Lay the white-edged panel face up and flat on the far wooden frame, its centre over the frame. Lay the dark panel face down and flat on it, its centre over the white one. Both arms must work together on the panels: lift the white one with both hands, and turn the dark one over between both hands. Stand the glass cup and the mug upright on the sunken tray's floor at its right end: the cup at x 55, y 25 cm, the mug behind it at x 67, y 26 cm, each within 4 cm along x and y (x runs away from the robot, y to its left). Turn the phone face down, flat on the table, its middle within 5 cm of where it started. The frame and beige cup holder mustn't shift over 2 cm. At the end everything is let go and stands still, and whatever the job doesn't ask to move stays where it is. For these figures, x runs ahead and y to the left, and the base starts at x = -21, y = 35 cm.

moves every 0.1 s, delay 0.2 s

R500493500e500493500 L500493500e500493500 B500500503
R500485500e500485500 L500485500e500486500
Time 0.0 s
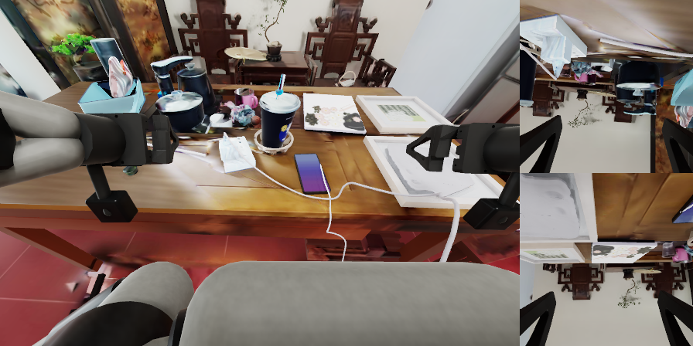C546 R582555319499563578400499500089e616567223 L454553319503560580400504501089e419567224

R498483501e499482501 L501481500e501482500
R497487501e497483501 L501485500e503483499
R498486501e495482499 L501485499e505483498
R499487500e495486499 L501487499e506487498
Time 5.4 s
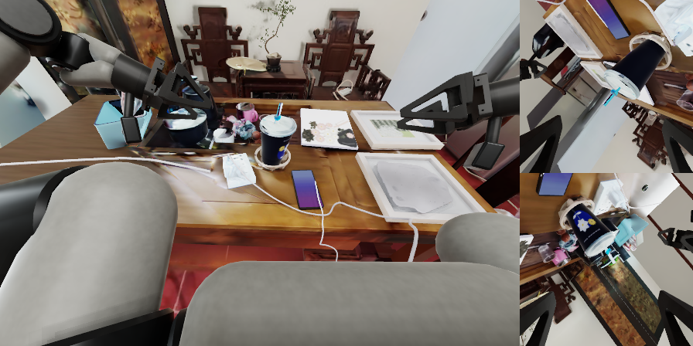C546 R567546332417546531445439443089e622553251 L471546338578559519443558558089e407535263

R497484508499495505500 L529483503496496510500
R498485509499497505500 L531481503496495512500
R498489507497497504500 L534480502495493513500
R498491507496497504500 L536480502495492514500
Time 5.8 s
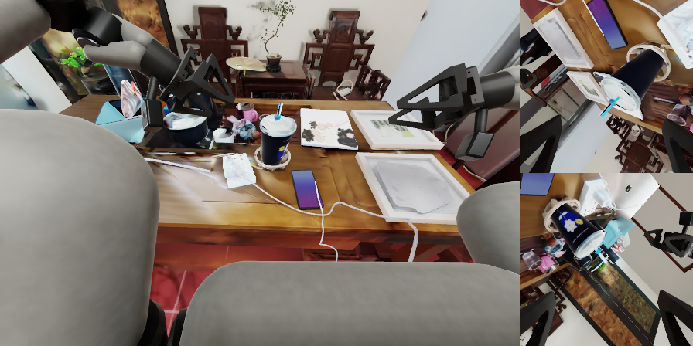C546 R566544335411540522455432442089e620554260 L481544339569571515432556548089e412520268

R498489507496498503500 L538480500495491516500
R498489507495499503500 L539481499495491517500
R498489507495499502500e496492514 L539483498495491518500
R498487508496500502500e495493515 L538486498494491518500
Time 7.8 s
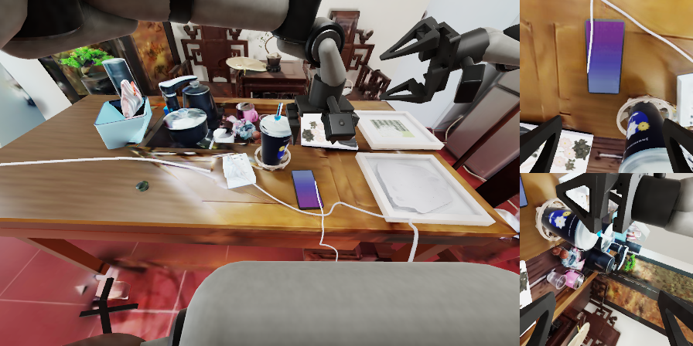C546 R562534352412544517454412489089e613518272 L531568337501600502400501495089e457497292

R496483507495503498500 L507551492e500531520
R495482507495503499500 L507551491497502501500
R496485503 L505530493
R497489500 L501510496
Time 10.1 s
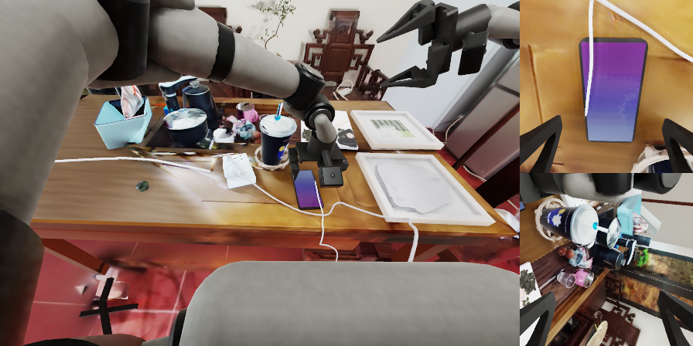C546 R561529356414548517452412502089e605508275 L535594334500600500400500497089e465504298

L498498503
L499498502
hold
hold
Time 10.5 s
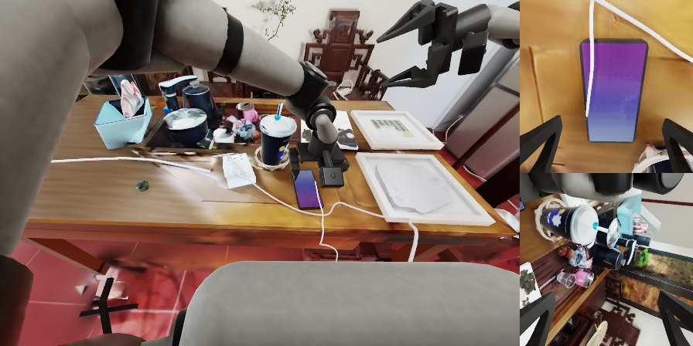C546 R561529356414548517452412502089e605508275 L535594335499600500400500497089e468501296

hold
hold
hold
hold
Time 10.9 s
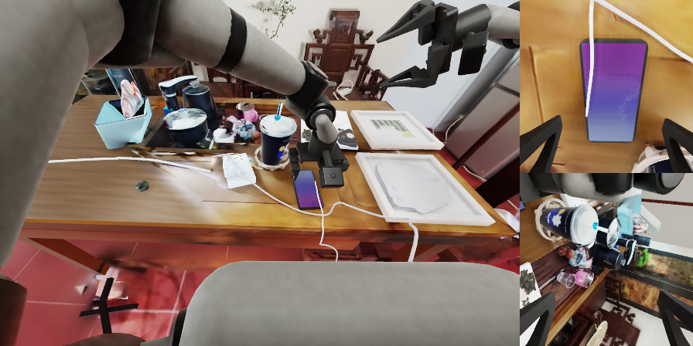C546 R561529356414548517452412502089e605508275 L535593335500600500400500497089e469500296

hold
L499511502
L500523504
L499528507
L500527508
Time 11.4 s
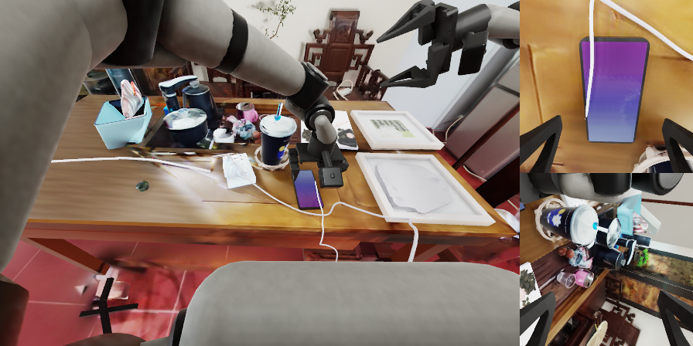C546 R561529356414548517452412502089e605508275 L535595335500600501400500497089e470501296

L501518508
L500514504
L500510502
L499508502
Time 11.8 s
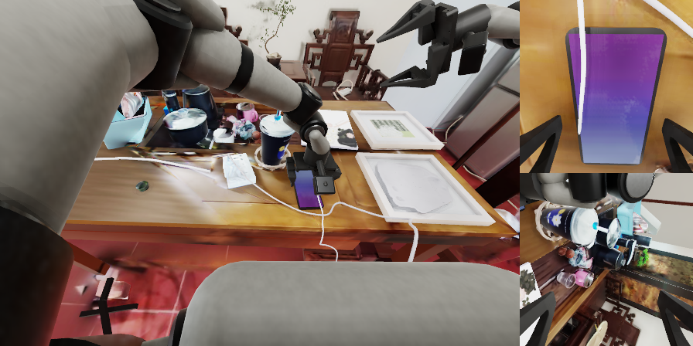C546 R561529356414548517452412502089e605508275 L535604338500600500400500497089e472506300

L500504502501500500460
L500502501501500500460
L499501501500500500460
L499500501500500500460
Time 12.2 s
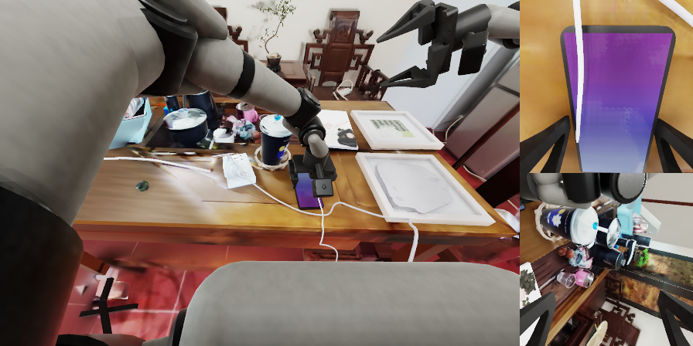C546 R561529356414548517452412502089e605508275 L535607338500600500400500497072e472508301

L500500500500500500460
L500501501501500500460
L497498502500509500490
L494496504500518500490
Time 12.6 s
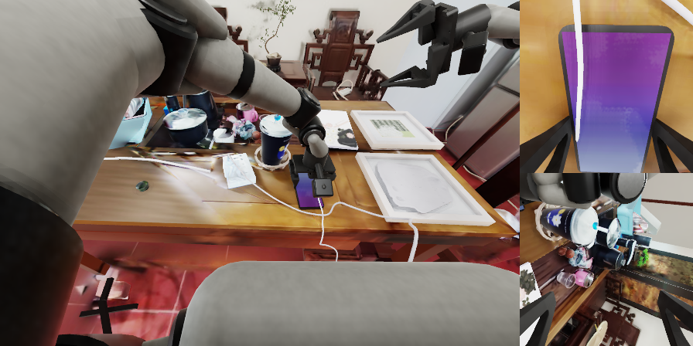C546 R561529356414548517452412502089e605508275 L535607338500600500400500497069e472508301

R500497494497500503500 L498476498499511498490
R501496488494501506500 L506456490499502497490
R503496486493502506500e505497487 L515438490497498490490
R504495486493502506500e507499486 L517433498496495485490
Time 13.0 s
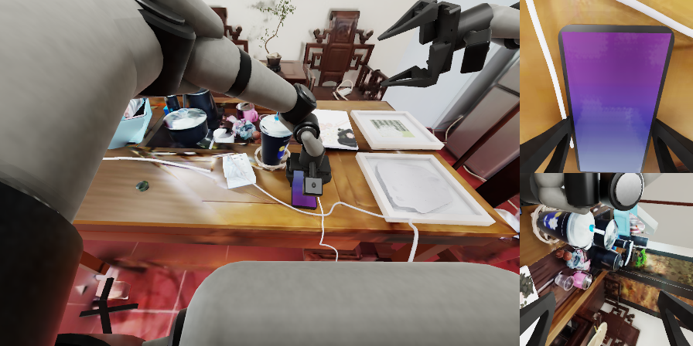C546 R560528354412545516455411505089e605507274 L533604337500600498401501512069e471507300

R504497486492502508500 L512439499493493483490
R504502486491502507500 L512442498492494483490
R503498485492502506500 L513448497492494482490
R502492485494502507500 L511454498493494482490
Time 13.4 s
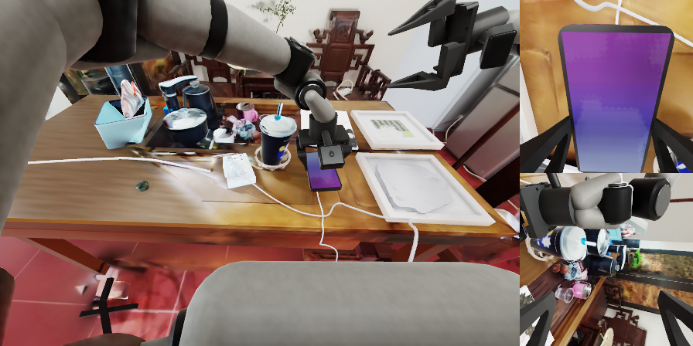C546 R561526349408537513465408516089e606506270 L540580334522597490403522504069e464499295

R502493485494502507500e509500482 L508461499492493480490
R503497485493502506500e511503482 L509464500491493478490
R505499487491503507500 L508467501490493478490
R506502487491503507500 L507468500490494479490
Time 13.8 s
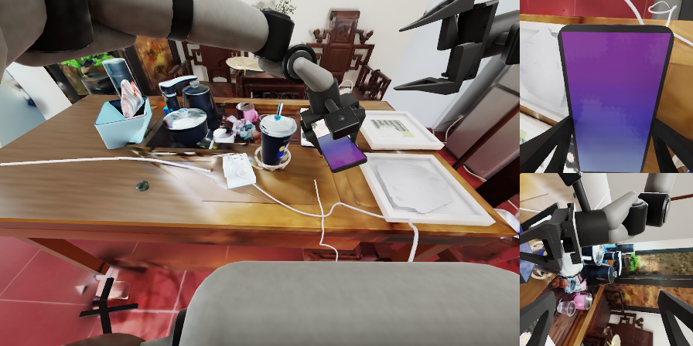C546 R561523342405529511474406524089e608505264 L545564333547587483412546492069e457498292

R504501487491502507500 L508466500491494478490
R503498487492502507500 L508465500491493478490
R503498487492503507500 L508466500491493478490
R504499486491503507500e508502480 L507465500491494479490
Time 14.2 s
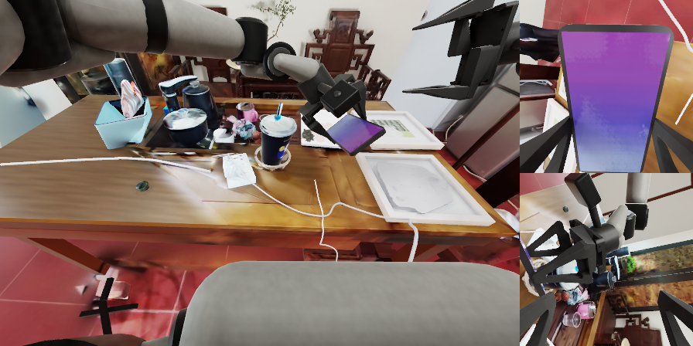C546 R562522337403520511485407534089e610506258 L548553333571566477430567476069e450501292

R504497486491502507500e508503480 L507464500491494478490
R506500487491503508500 L507464501491493478490
R505504487490503507500 L507465501491493478490
R504500487491503507500 L506464501491493478490
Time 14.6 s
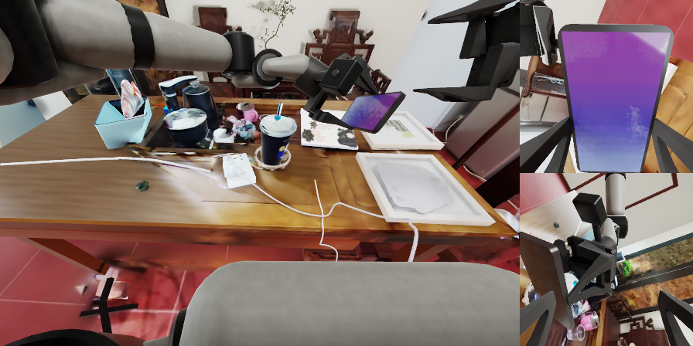C546 R563520331401510511495410543089e612506250 L551541333589540478455580460069e446505291

R503498487491502507500 L506464501491493478490
R504499487491502507500 L505464501491494479490
R503501493494502505500 L503476501495496487490
R502504498497501501500 L500487501499499495490
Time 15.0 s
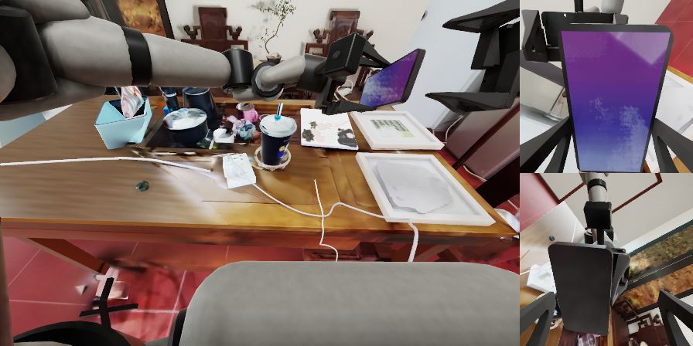C546 R564518325401502513506415553089e612505244 L554530333598509484484583446069e443508292

R500503500 L499492501
R500503501 L499493501
R500503501 L499493501
R500503500 L500493501
R500502500 L499494500
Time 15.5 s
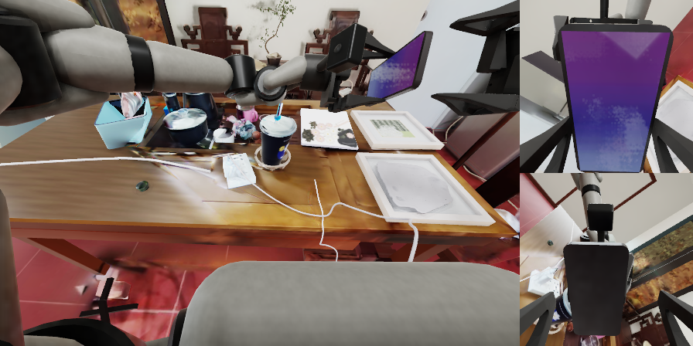C546 R565518324401500514508417555089e612505242 L554527333599501486491582443069e442509292

L499497500
L499497500
L501498500
hold
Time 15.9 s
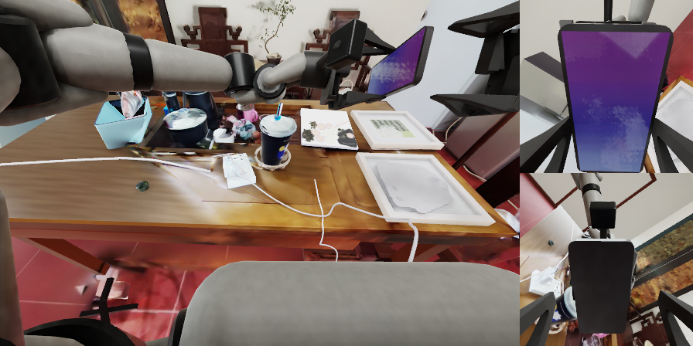C546 R565519324401500514508417556089e612505242 L554526333599501486491582444069e442509292

hold
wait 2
R489500501
R478501502
R472500501
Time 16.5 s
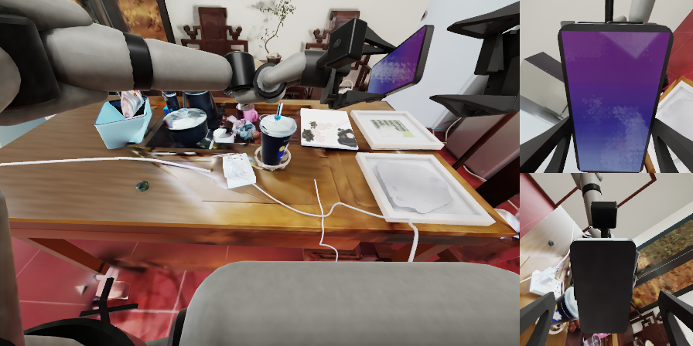C546 R564520324401500514509418556089e612505242 L554525333599501486491582444069e442509292

R472496502
R481497502
R489497501
R495497500501500500460
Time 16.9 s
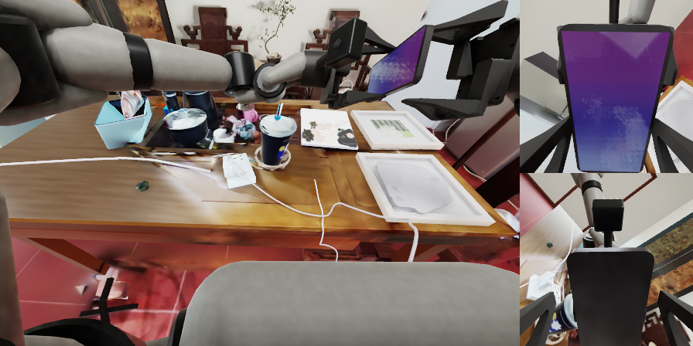C546 R555521325401500514509418557089e612505243 L554525333599501486491582444069e442509292

R497497499500500500460
R499497500500500500460
R499498499501500500460
R499498499501500500460
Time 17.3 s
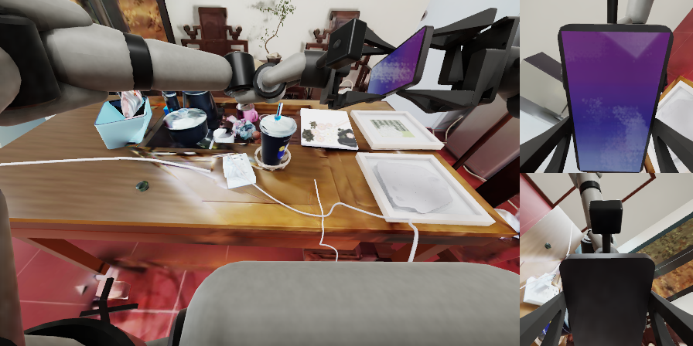C546 R553521326401499515509418557070e612505243 L554526333599501485491582444069e442509292

R499498499501500500460
R499498499 L500498500500499500521
R499498499 L500498500500499500521
R499498499 L500499500499499500519
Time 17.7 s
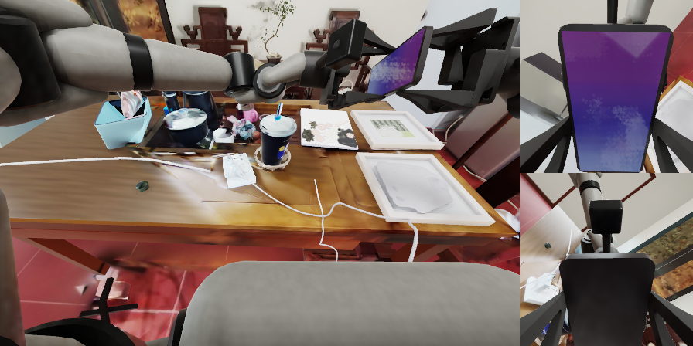C546 R553521326401499515509418557070e612504243 L554526333599501485491582444070e442509292

R500495501 L500502499
R500496501 L500502499
R500497500
R500498500
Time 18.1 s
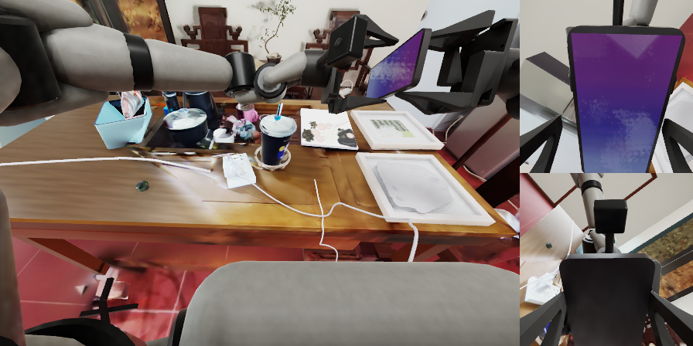C546 R552521325401500515509418557070e612504243 L554525333599500486492582443088e441509292

R503500500500499499490 L479499502501501501500
R506502501500499497490 L458497506
R499515502501498489490 L453500512505500507500
R492526503502496481490 L460506514510500513500
R485535503502494475490 L467508511513502517492
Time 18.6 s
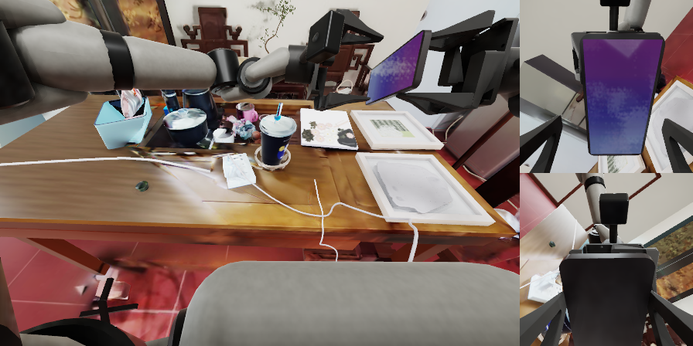C546 R553522325401504514505418557070e612504244 L545524334599503485489583445088e438508288

R484534504503494473490 L471507509515503519492
R483537503503494472490e502500509 L472507509515502519490
R483537503502494472490e503502511 L471508510515502519495
R484541501500494474490 L471509510515503520493
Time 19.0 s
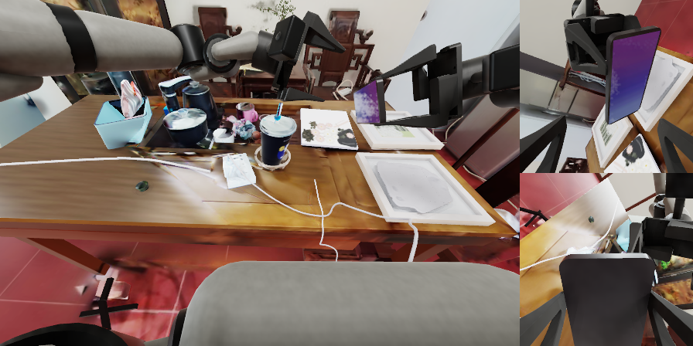C546 R547537327408538507472420553070e611504247 L531529339595529485468586460079e435504284

R487546502500494472490 L471508511516503519495
R484540503502493472490 L471508511516503519492
R481535501502492473490 L471508511515503520494
R483536502502493473490 L471508511515502520492
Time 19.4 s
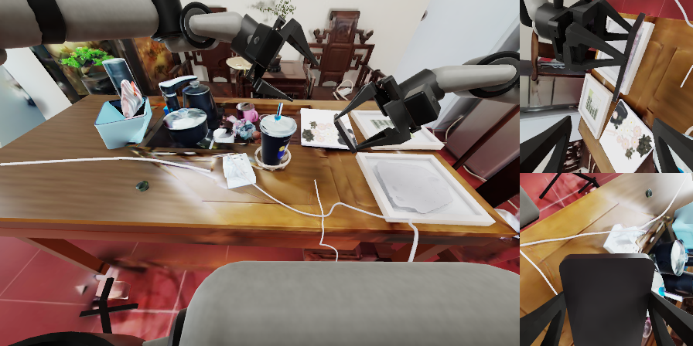C546 R541554328429571502439437548070e611504253 L520534343582556491443580480070e435500281

R484539502502494473490 L471507511515503519495
R485542501502494475490e494511534 L470508511514503519493
R486544501501494476490e493517537 L470508512515502520495
R489553501500495480490 L470508511515502520492
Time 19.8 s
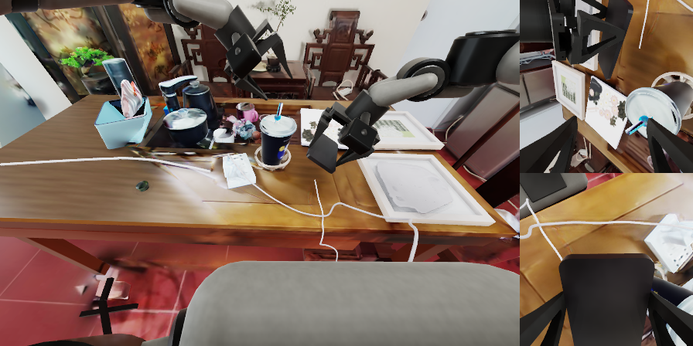C546 R534569329461592500415464540070e608505264 L508538348564577502423564498060e436497278

R490559499500495482490 L472506510515503519494
R492560499500496484490 L472506510514503519492
R492560501500497485490 L473506510514503518495
R496542501499498491490e493531524 L485502506509502510500
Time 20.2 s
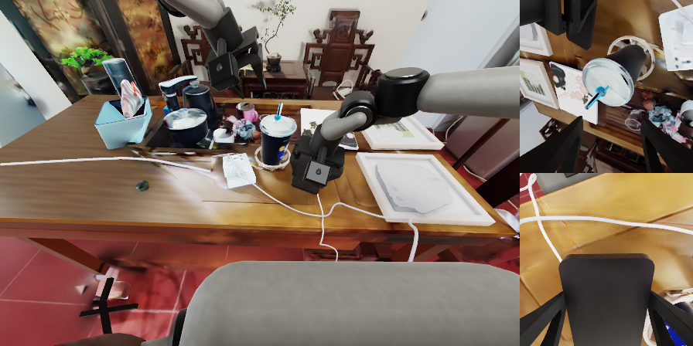C546 R530590330489599501406489533070e604512277 L495543353539590519408537512049e436495276

R497524499499499497490e500524511 L496498501503500502500
R501512500 L501497500
R502509501 L501498500
R503505501500501499515
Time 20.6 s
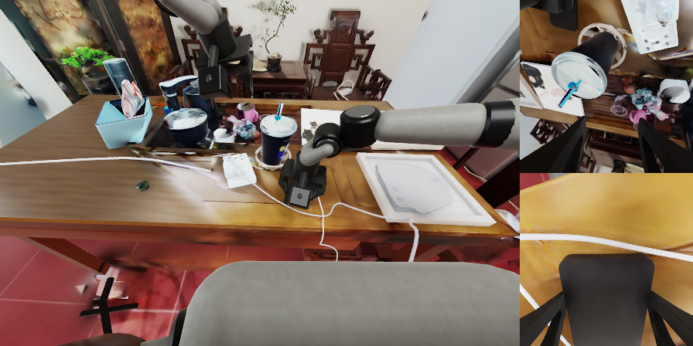C546 R528606330499600500405499530070e600522286 L490544354527592528404523517046e434494273

R502503500499501500515
R502503500499500500514
R502503499
R501502499
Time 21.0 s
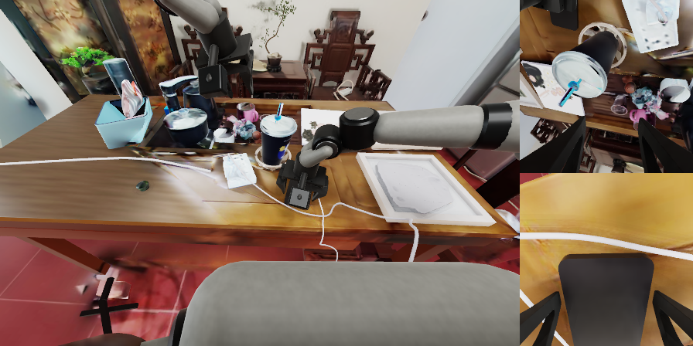C546 R528606330499600501405499530081e600522286 L490544354527592528404523517046e434494273

R501502499
hold
R501473499
R500445500
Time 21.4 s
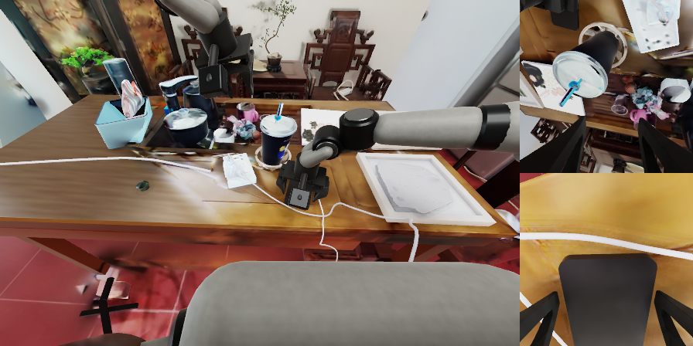C546 R528607330499600500405499531083e600522286 L490544354528592528404524517046e434494273

R502427507504499500500
R505429510505498501500e508477482
R509436513507495503488e510484482
R511440519510493505488
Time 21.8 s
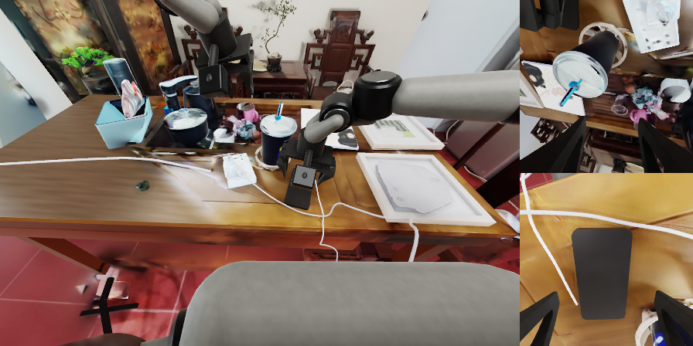C546 R527586332498600502404497529083e602514282 L490544354528592528404524517046e434494273

R514442524513492506481
R513437532516490507488
R513437533517490508482
R513439532516489509488e506501499
